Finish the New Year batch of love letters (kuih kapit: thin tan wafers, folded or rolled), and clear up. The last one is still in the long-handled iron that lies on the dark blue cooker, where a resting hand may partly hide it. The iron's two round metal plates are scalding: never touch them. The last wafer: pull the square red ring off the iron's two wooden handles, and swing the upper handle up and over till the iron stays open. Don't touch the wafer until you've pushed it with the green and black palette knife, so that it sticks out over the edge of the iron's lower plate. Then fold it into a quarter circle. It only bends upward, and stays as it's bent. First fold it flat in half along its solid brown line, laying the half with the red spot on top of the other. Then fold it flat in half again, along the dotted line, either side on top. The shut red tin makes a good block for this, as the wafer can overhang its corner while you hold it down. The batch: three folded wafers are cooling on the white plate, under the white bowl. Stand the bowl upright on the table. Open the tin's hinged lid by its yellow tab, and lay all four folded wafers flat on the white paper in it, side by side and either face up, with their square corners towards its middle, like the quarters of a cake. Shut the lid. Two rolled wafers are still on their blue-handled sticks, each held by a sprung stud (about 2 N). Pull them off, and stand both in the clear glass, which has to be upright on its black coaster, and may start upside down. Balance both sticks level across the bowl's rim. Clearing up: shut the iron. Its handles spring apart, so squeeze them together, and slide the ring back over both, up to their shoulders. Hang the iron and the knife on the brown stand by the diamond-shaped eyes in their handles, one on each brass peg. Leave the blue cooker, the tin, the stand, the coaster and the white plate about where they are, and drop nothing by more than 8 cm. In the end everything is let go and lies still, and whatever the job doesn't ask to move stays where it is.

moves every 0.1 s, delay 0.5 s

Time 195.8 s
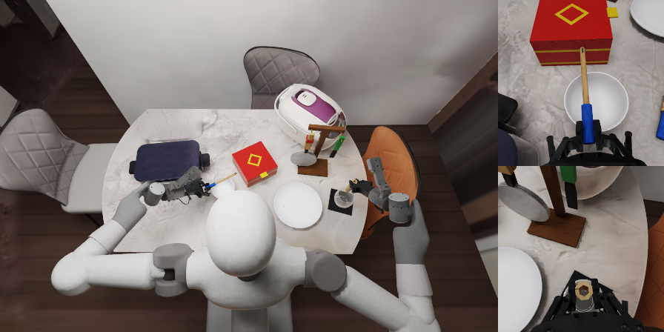C562 R604757366481571568596500527020e612718241 L450780370569560540551500414014e368716277

R501524500 L499508501
R501516500 L500506501
R501507501501501500514 L500503501500500500514
R501502501500500500513 L499502501500500500510
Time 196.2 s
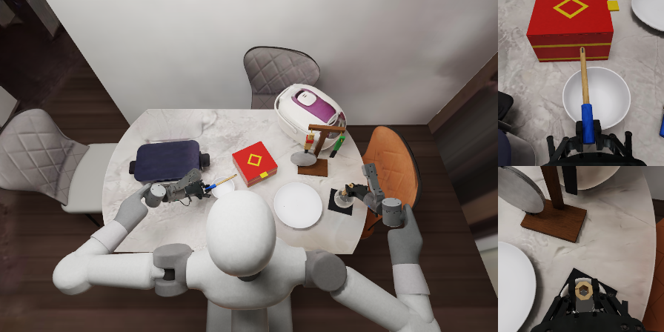C562 R604770366481571568596500527020e612718241 L449784370569560540551500414014e368717278

R501500500500500500510 L499501501500500500508
hold
hold
hold
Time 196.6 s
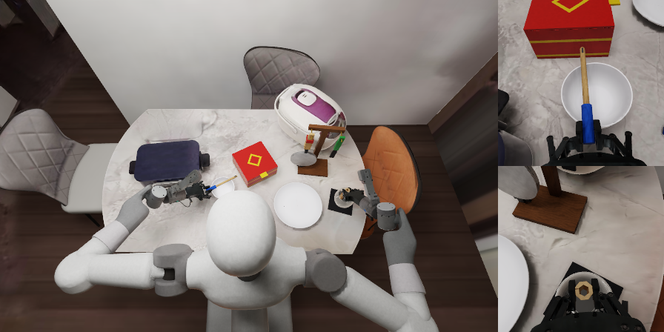C562 R604779366481571568596500527021e612720241 L449787370569560540551500414014e368719278

hold
hold
R504489490 L492489495
R506479480 L484477490
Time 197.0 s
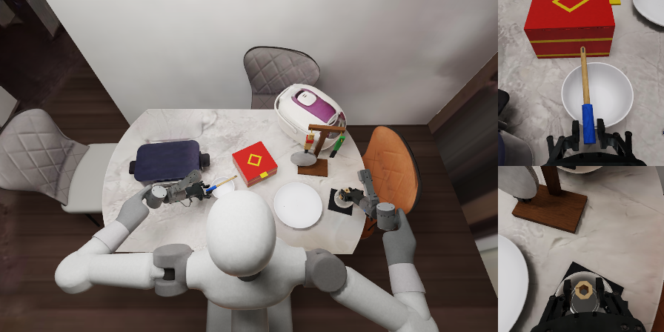C562 R604779366481571568596500527031e612720241 L449787370569560540551500414023e368718278

R504474478498501508500 L498476485499506501500
R499473480495502517500 L516481481497512500500
R488470487493504524500e498509500 L528494473496520499508
R476468491492504528500e500510505 L530507465495527499508
R462470497493503529507 L529517462498526498506
R454477498492503529507 L527521461502522497500
R445490499492503530508 L524519466505514498500
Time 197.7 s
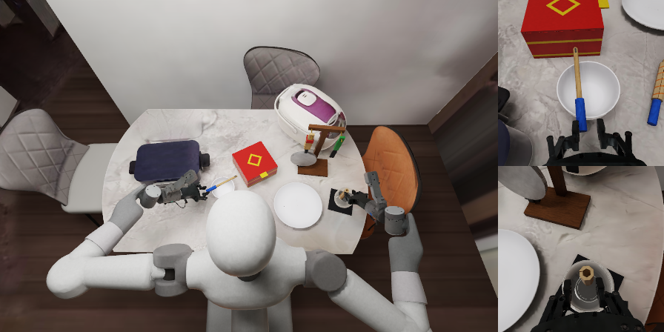C562 R604771359475570567596509526031e609721236 L448781364571561534545497411023e368714276

R441500500492503530505e501498500 L521515474506507498500
R441509498492503530500e504486499 L512507485504503498500
R442518495490502528500 L504502494
R452515494491501524500
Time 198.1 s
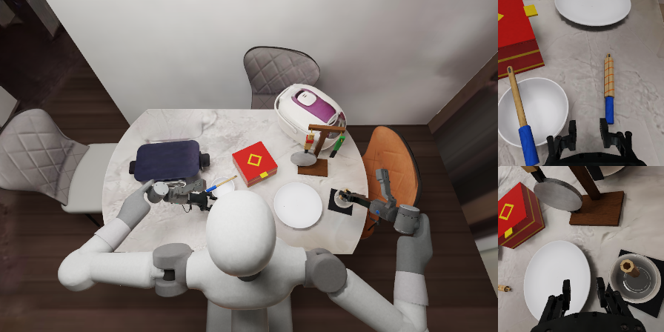C562 R592759355451562561585550517035e608724237 L459784349579561505511494401031e369720280

R462507495493501520500
R480502498496501511500
R493501498498499503500
hold
